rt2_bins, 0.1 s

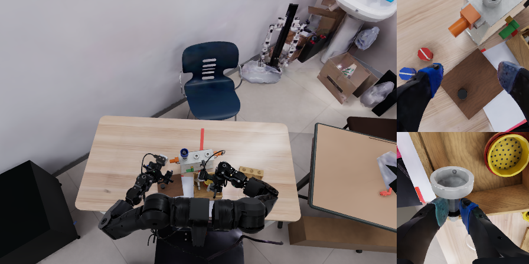R 197 -56 108, -15 15 -98, 96 -19 -18, 12. L 269 189 174, 59 -31 -74, -44 -90 2, 59. Camera -176 15 1324, 50 2 -86, 4 -100 1

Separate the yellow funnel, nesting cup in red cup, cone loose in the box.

0 127 134 128 120 134 136 255 128 135 130 127 124 127 94
